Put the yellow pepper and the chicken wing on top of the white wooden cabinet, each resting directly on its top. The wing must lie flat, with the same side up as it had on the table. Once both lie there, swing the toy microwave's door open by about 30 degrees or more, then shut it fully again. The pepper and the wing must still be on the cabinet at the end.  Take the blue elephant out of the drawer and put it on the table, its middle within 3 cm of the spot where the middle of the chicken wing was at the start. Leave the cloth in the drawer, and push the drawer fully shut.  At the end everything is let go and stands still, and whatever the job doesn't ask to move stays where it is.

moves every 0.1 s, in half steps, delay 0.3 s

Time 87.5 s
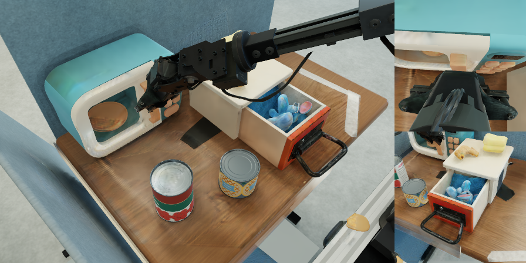C548 R480592348459583538431499428019

R498498507
R500498506
R500500506
R500498504
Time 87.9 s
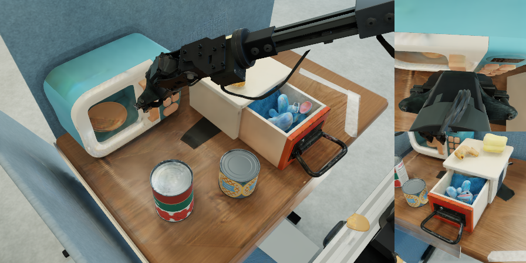C548 R480592349457583537432497426034

hold
hold
hold
hold
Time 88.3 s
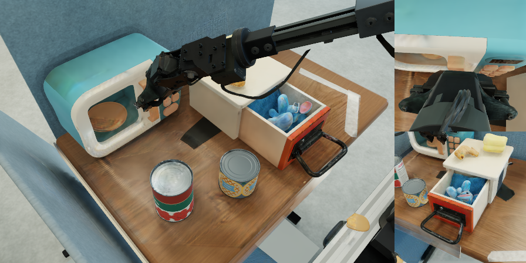C548 R479592349456582537432497426034

R513488484501498497500
R528476468
R546464469499500496500
R553458477494502496500
R582454484483504485500
R603450488472508478500
R622452505468514478500
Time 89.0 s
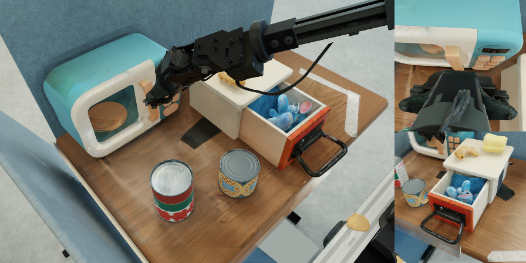C548 R485588347457582537433497426034

R630460510467514474500
R635482510466514472500
R633496511466514472500
R622518511468514474500
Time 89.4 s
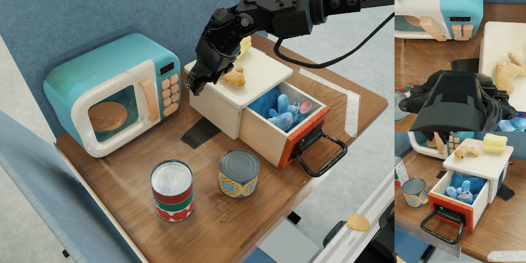C548 R505579346472593522429495430034

R604530509474514478500
R572540502483508485500
R544544498488504492500
R519528495492502497500
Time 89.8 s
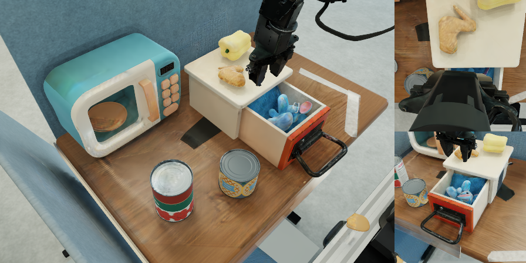C548 R530580349492600504423496437034

R507510497
R500504494
R502502495
R502502495
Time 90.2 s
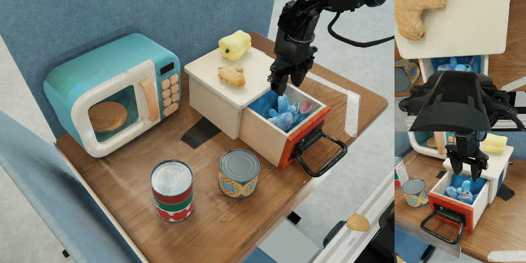C548 R538586350498600498421497439034

R500504494
hold
hold
hold
hold
